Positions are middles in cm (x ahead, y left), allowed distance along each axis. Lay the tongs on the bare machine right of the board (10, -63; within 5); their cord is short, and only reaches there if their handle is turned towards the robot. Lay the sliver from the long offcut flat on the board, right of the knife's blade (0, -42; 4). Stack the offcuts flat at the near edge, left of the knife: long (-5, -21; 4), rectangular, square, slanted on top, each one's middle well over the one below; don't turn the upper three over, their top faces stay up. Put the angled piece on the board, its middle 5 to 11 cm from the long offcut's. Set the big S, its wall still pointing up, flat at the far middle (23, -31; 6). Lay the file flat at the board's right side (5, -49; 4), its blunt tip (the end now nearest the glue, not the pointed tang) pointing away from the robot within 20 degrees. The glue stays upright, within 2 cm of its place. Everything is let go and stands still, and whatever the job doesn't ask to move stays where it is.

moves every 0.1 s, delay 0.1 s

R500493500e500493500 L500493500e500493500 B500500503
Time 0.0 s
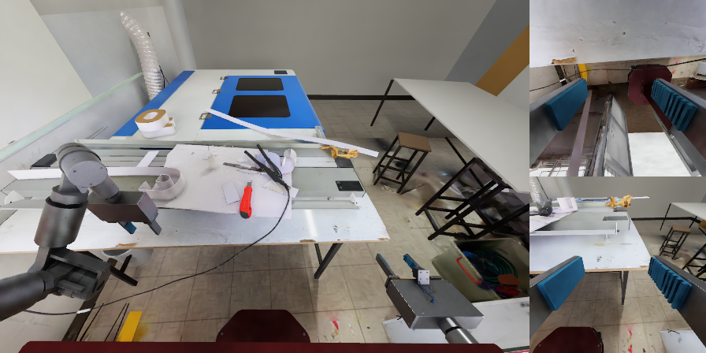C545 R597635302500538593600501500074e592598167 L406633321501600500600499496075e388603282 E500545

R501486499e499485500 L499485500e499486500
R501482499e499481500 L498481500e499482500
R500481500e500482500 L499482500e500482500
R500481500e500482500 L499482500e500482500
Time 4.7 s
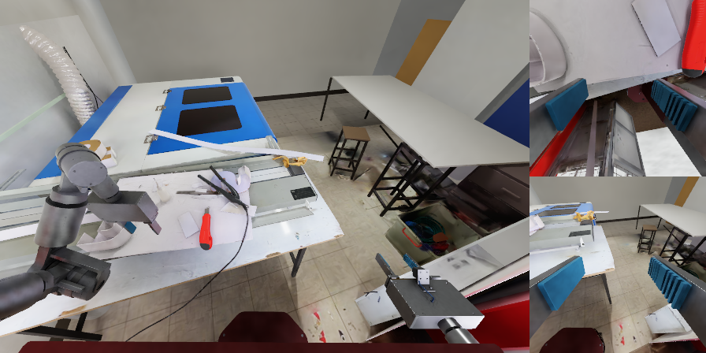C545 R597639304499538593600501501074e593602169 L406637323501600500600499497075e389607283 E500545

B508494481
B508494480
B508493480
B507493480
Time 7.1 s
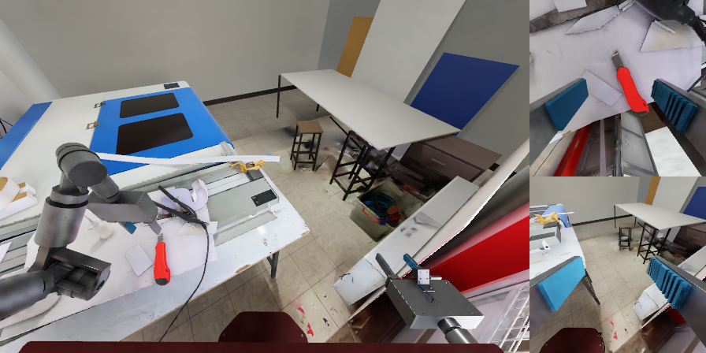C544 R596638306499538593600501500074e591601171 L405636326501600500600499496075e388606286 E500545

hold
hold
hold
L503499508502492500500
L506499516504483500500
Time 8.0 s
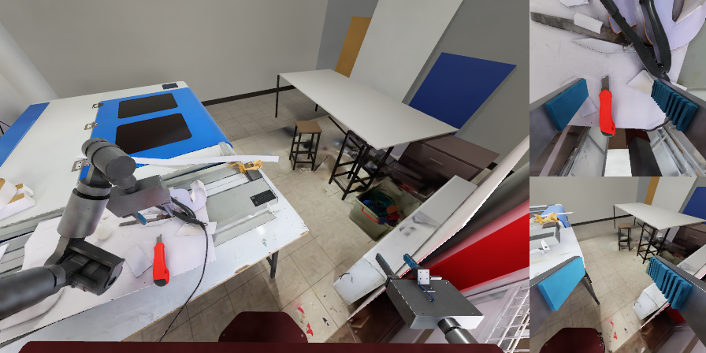C544 R596638307499538593600501500074e591601172 L410637344491599512580500560075e398603292 E500545

L513506541507461507500
L512512532505470507500
L508516516502485503500
L503518505
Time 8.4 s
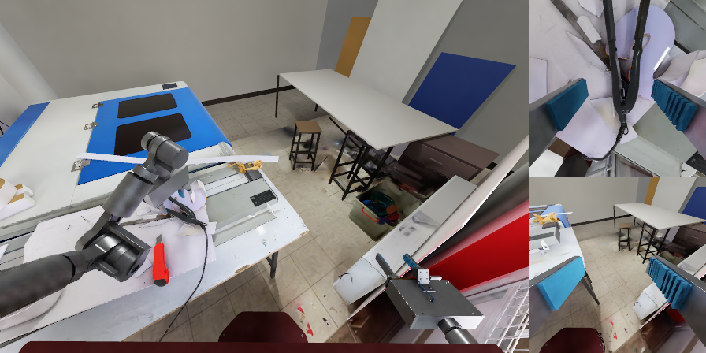C544 R596638306499538593600501500074e591601172 L415641357478597512547500588075e410599297 E500545

L500512501
L500502500
hold
hold
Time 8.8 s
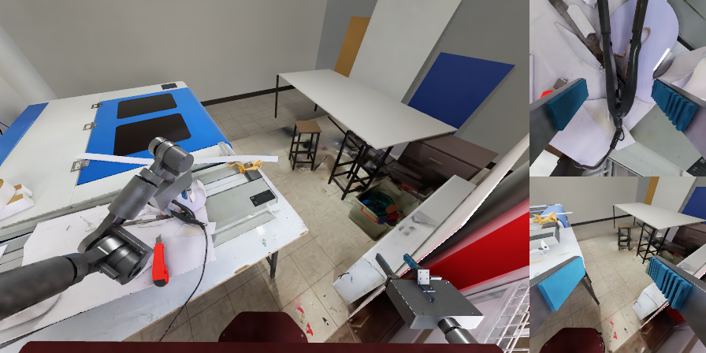C544 R596638307499538593600501500074e592601172 L415645357478597512546500589075e411600296 E500545

L499508502500498500500
L498516505500496500500
L498526503
L500535500
L500527499
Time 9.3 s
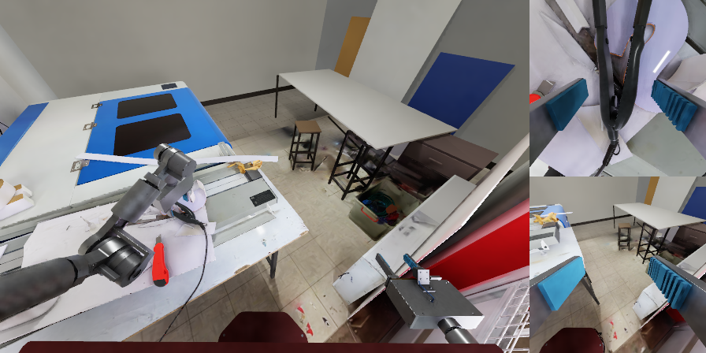C544 R596638307499538593600501500074e592601172 L415655359477597511543499590075e411601295 E500545

L500516499
L500507500
hold
hold
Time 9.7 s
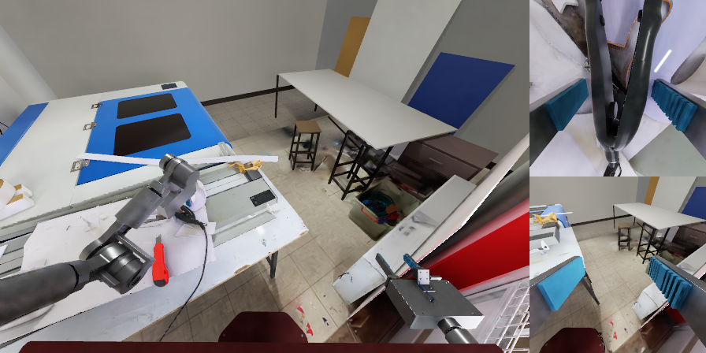C544 R596638307499538593600501500074e592601172 L415659359477597511543500590075e411604293 E500545

hold
L500499500500500500460
L500499500500500500460
L500499500500500500460
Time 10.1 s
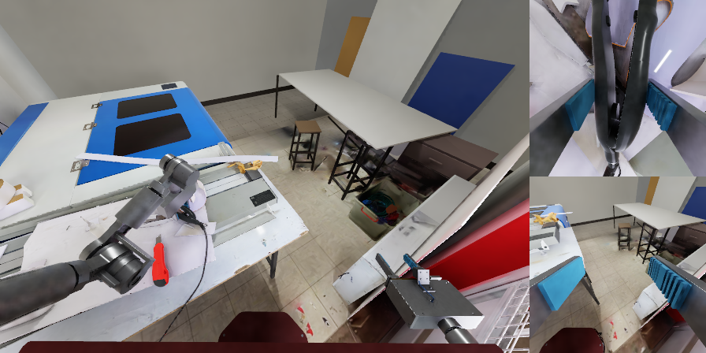C544 R596638307499538593600501500074e592601172 L415660359477597511543500590047e411604293 E500545

L500499500500500500460
L500500500500500500460
L500500500500500500460
L500492500
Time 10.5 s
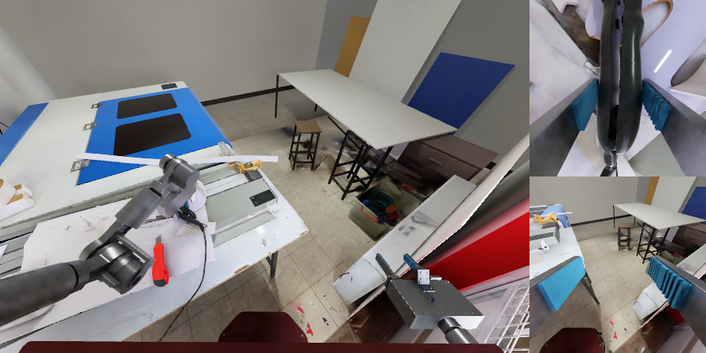C544 R596638307499538593600501500074e592601172 L415660359477597511543500590047e411603294 E500545

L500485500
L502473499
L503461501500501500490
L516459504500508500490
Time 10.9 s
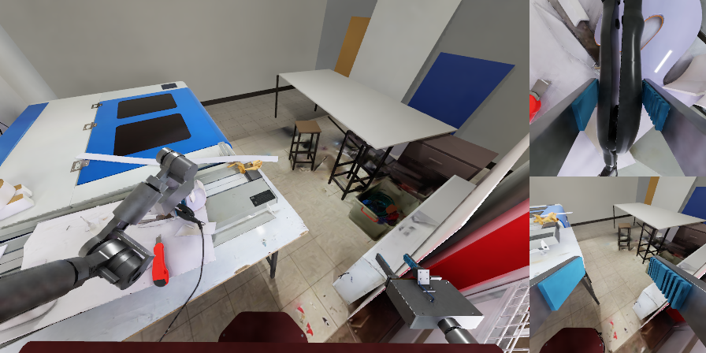C544 R596638307499538593600501500074e592601172 L415650358477597511544501590047e412600296 E500545

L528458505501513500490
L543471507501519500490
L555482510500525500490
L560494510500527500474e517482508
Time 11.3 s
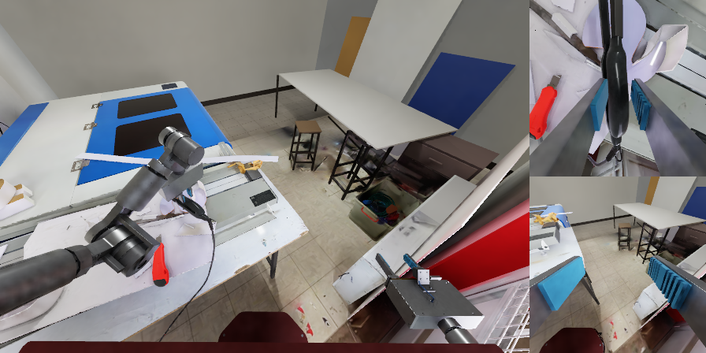C544 R596638307499538593600501500074e592601172 L429637361480597516563500577016e417593300 E500545

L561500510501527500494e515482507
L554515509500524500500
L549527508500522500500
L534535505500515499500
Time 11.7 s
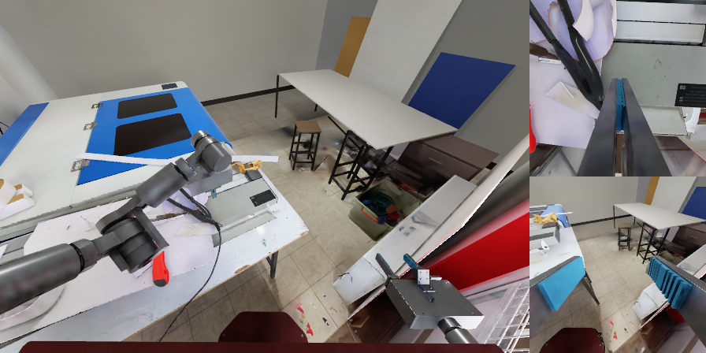C544 R596638307499538593600501500074e591601172 L456642366488596524590500543000e425588301 E500545

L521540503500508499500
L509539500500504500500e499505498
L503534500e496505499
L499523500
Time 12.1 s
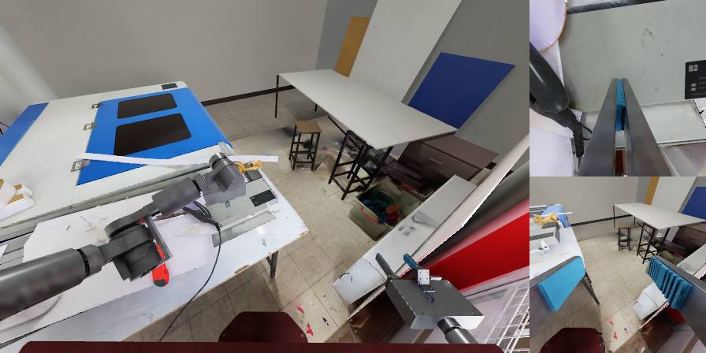C544 R596638307499538593600501500074e592601172 L462658366491597525593499536000e427591300 E500545

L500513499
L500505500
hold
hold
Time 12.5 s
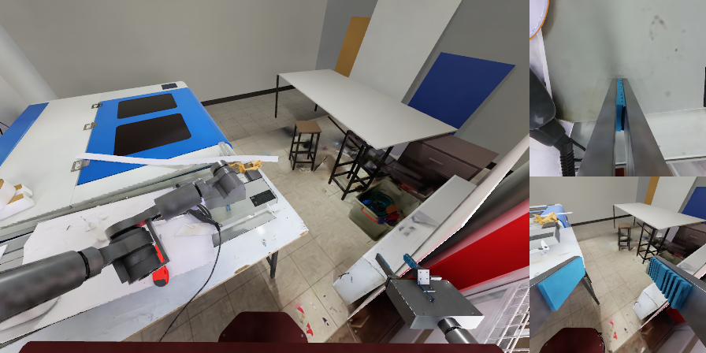C544 R596638307499538593600501500074e591601172 L462662366491597524593500536000e427592299 E500545

hold
L500490500500500500540
L500481500500500500540
L494468499501496500540
L487459497501492501534
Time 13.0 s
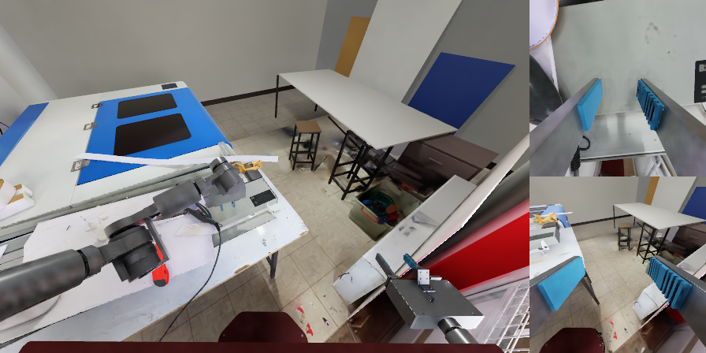C544 R596638307499538593600501500074e591601172 L461655366490597524592500538053e425591300 E500545

L467467493502481502521
L452480489503471502505e474506501
L444492487503468503500e473509499
L444498486503469504500
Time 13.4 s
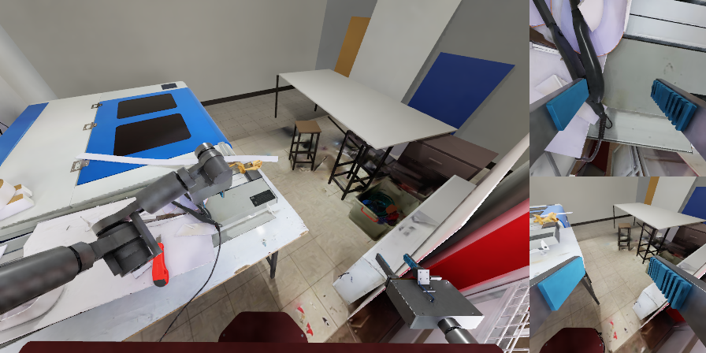C544 R596638307499538593600501500074e592601172 L443644362479595522571500570074e419591301 E500545

L461500490502479503500
L478500495501488501500
L491500498501494500500
L498499499
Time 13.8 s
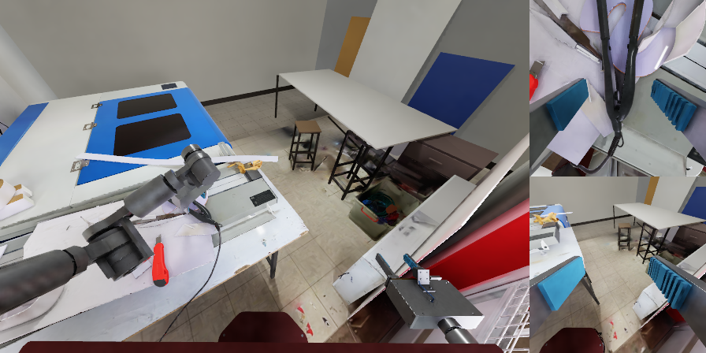C544 R596638307499538593600501500074e591601172 L432645359472594519554499584074e414594300 E500545

hold
hold
hold
L499508502500498500500
L497516505499496500500
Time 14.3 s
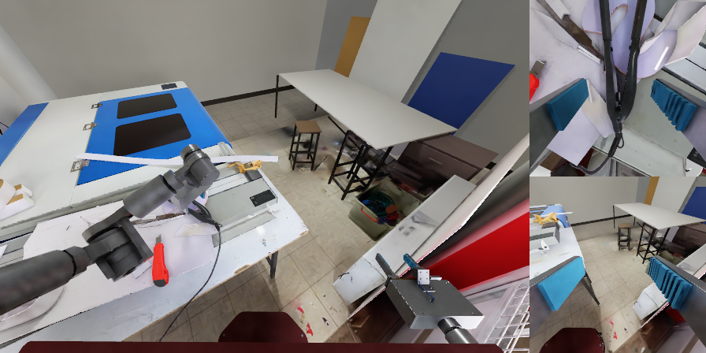C544 R596638307499538593600501500074e591601172 L431646359471594519553499585074e414595299 E500545

L499527503
L500536501
L500529499
L500517499
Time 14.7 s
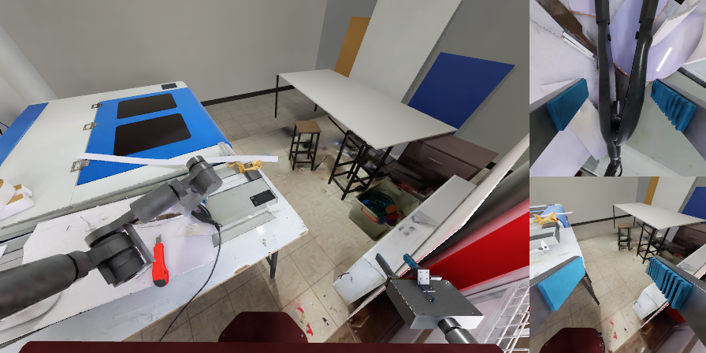C544 R596638307499538593600501500074e591601172 L431659360471594517551501586074e415597298 E500545

L500507500
hold
hold
hold
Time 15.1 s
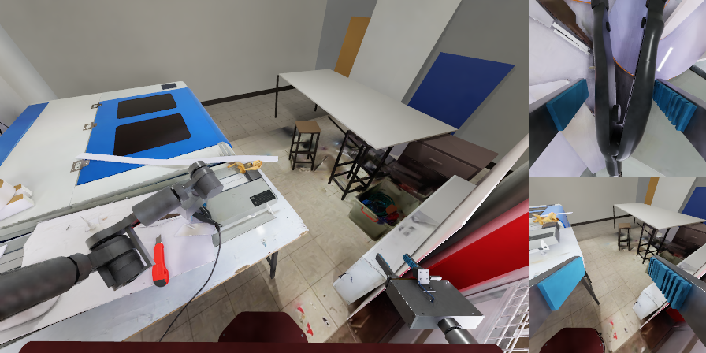C544 R596638307499538593600501500074e592601172 L431660360471594517551500586074e415598297 E500545

L500499500500500500460
L500499500500500500460
L500499500500500500460
L500500500500500500460
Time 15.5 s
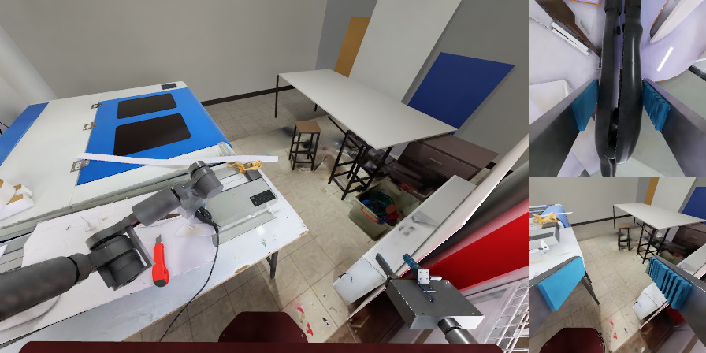C544 R596638307499538593600501500074e591601172 L431660360471594518551500586047e415598297 E500545

L500500500500500500460
L500499500500500500460
L500492500
L500486500
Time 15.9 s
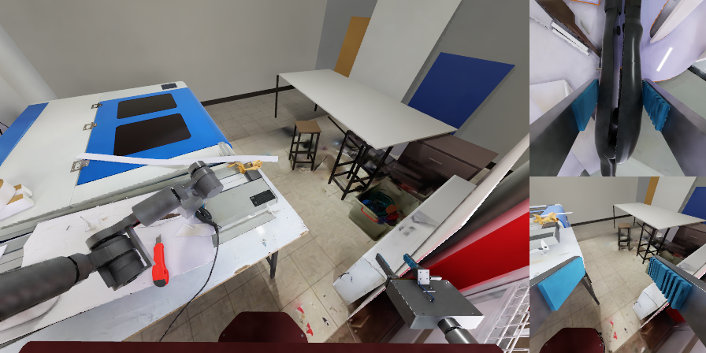C544 R596638307499538593600501500074e592601172 L431660360471594517551501586047e415597298 E500545

L500473500
L500461500
L501457502
L502460503501501500490
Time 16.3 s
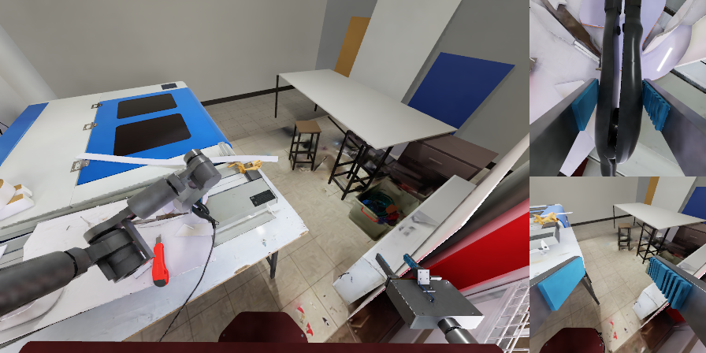C544 R596638307499538593600501500074e592601172 L431648360471594517551501586047e415594300 E500545

L511470513501508500490
L519483521500514500490
L533493525500522500490
L544499526501529500490
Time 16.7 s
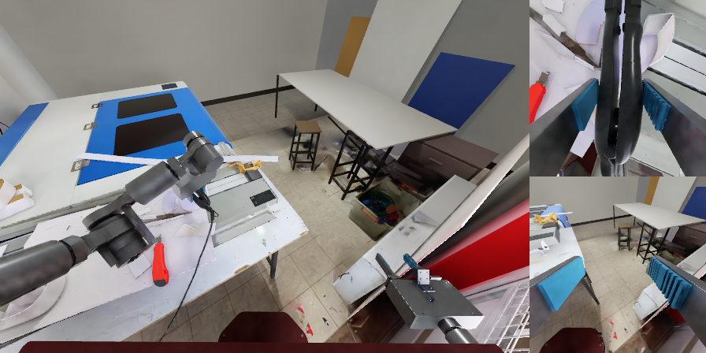C544 R596638307499538593600501500074e592601172 L438638367474594522569502572047e419586303 E500545

L550511514501529499490e513494501
L549523501501526499490e511506496
L537534496500519500490
L523541494500512500490
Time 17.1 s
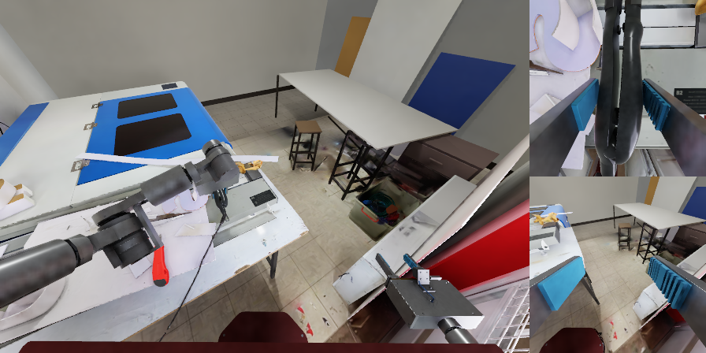C544 R596638307499538593600501500074e592601172 L459646370486594531591500541047e424586303 E500545

L511539497500506500490
L502536499
L500523500
L500513500e505509494
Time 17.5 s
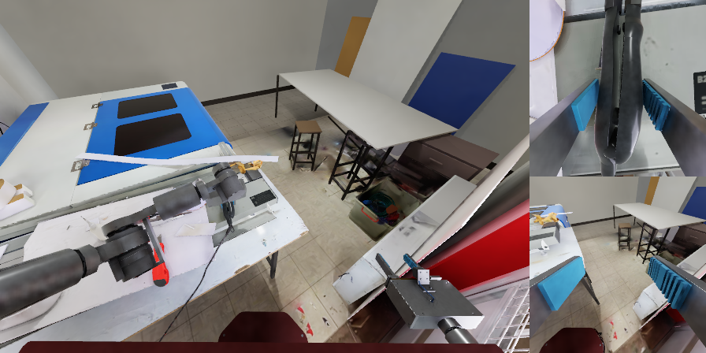C544 R596638307499538593600501500074e592601172 L461661369487594531593501537047e426591300 E500545

L500505500e505506495
hold
hold
hold
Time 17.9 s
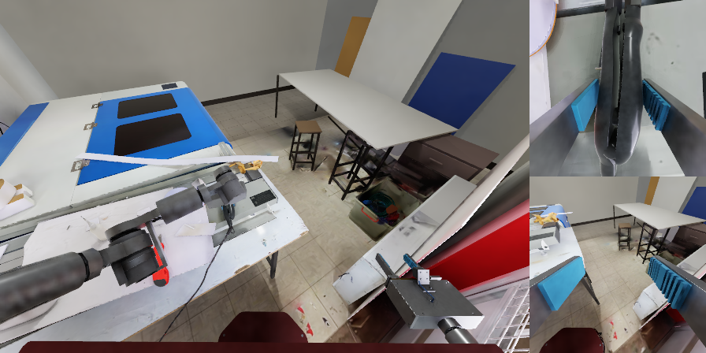C544 R596638307499538593600501500074e592601172 L461662370487594532593501536047e427593299 E500545

L500499500500500500520
L500498500500500500520
L500490500500500500513
L500482501
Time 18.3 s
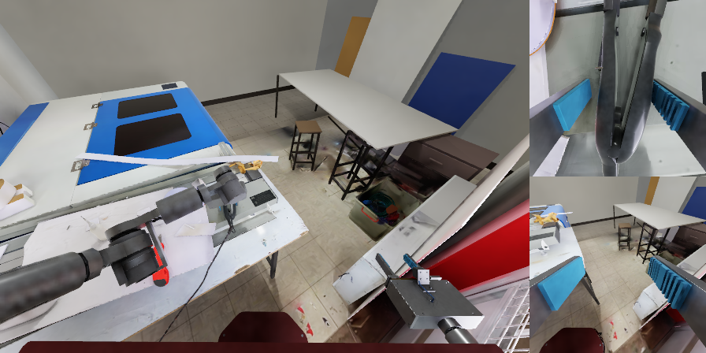C544 R596638307499538593600501500074e592601172 L462661369487594532593500536067e427592299 E500545

L500474501
L500469500
L498479499500503500500
L496493497500507500500
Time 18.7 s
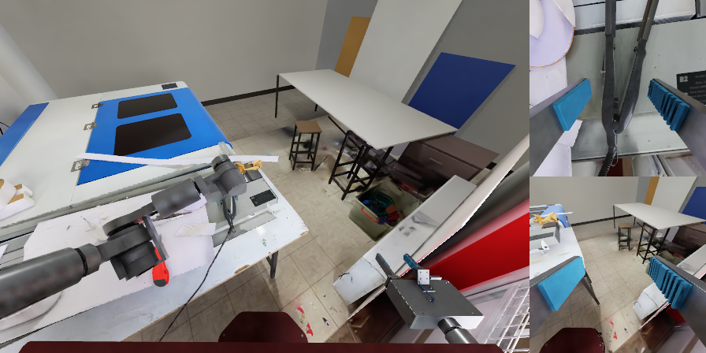C544 R596638307499538593600501500074e591601172 L462651370488594532594500535067e425590300 E500545

L489499489499521500500
L484500482498534500500
L478501478498541500500
L477501477498546500500e447514487
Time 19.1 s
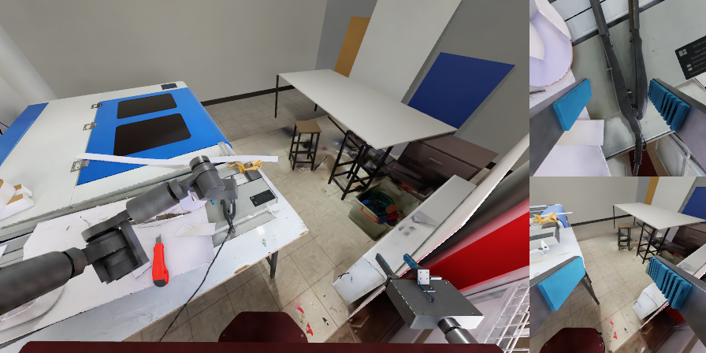C544 R596638307499538593600501500074e591601172 L456650363503595532599501488067e408595299 E500545

L475500476498546501500e451508486
L477500475497545501500
L476499475498546501500
L476499476499546501500
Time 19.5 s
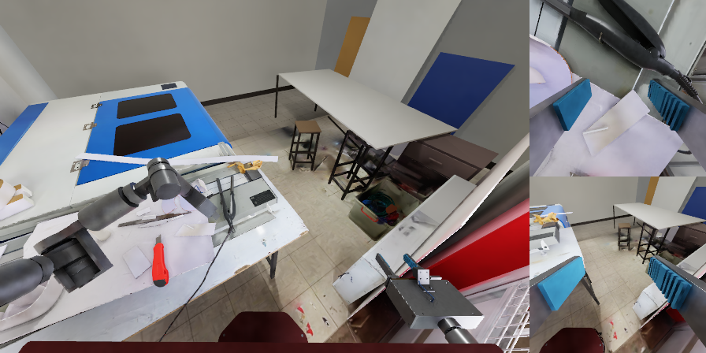C544 R596638307499538593600501500074e591601172 L446651352521596519566500425067e388596295 E500545

L478499477499544502500
L480499479499541502500
L486498486499527501500
L491499492499514501500
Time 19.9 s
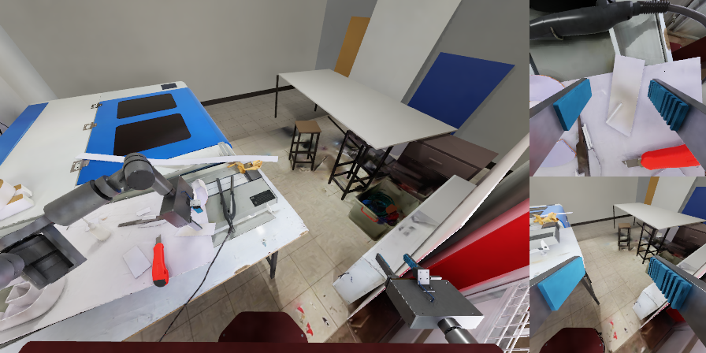C544 R596638307499538593600501500074e592601172 L439650344526596506517501401067e378591293 E500545

L497499496500507500500
Le502503499
Le503503499
hold
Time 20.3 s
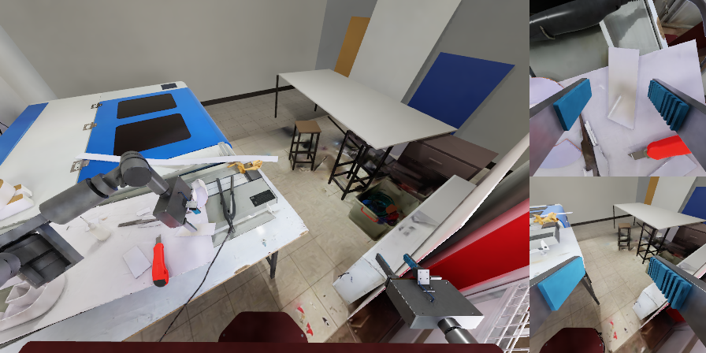C544 R596638307499538593600501500074e591601172 L437650343526596503509501400067e377590293 E500545

hold
hold
L500507498
L499514496500501500500
L499522496
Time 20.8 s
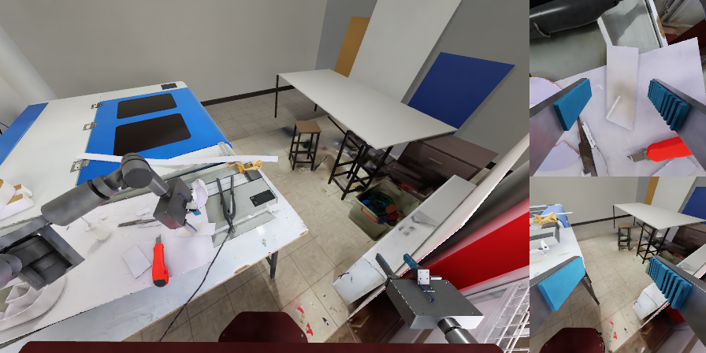C544 R596638307499538593600501500074e591601172 L437653342526596502508500400067e377592292 E500545

L500528499
L500521499
L500511499
L500504500
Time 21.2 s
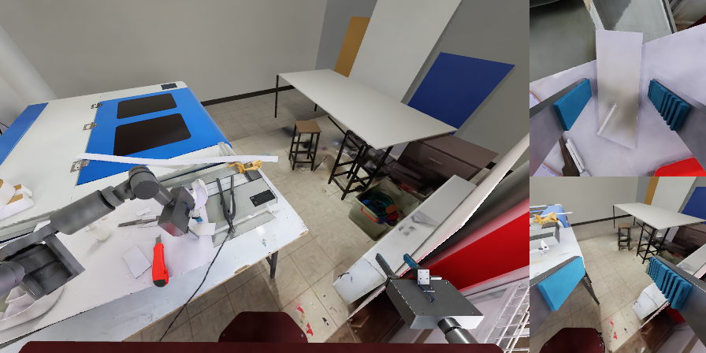C544 R596638307499538593600501500074e591601172 L437662341526597502507501400067e377595290 E500545

hold
hold
hold
L500499500500500500460
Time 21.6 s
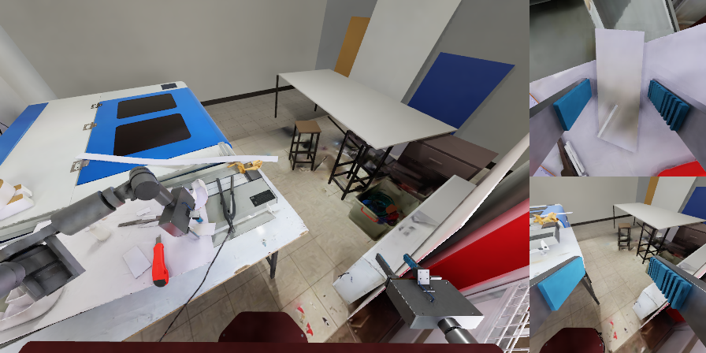C544 R596638307499538593600501500074e592601172 L437662341526597502507500400067e377596290 E500545

L500499500500500500460
L501499500500500500460
L500500500500500500460
L500500500500500500460
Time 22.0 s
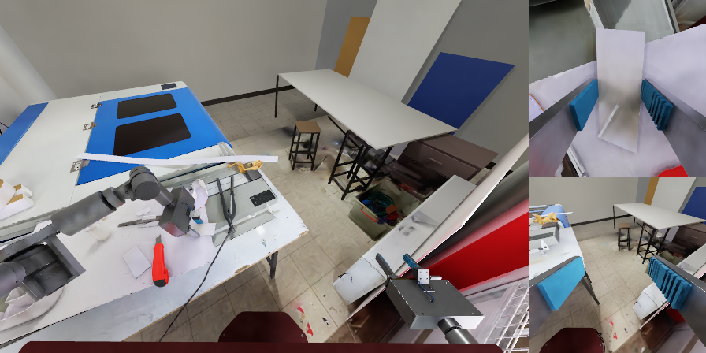C544 R596638307499538593600501500074e592601172 L438662341526596502507500400050e377595290 E500545

L500492500
L499485499
L491477494500501500490
L484472488500502500490
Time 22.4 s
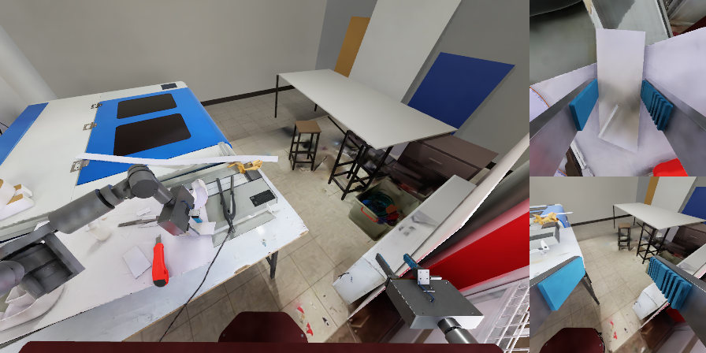C544 R596638307499538593600501500074e591601172 L436657340526596502506500400050e374594289 E500545

L472481479500503500490
L464494472500505500490
L460499469500505501490
L459500467499505501490
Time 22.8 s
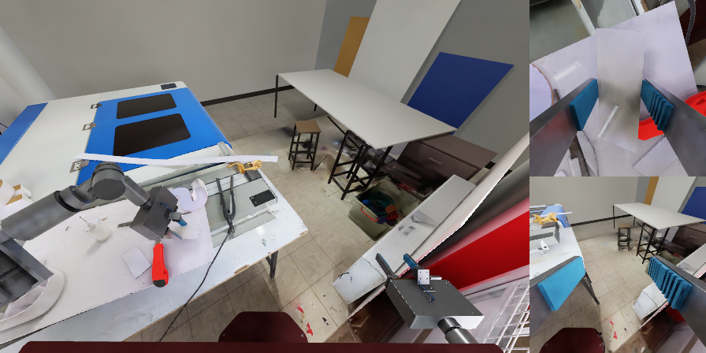C544 R596638307499538593600501500074e591601172 L422652329526597501500501400050e362590281 E500545

L459500468499505500490
L459500468500504500490e467486462
L459501467500504500490e469481460
L459501467500505500490
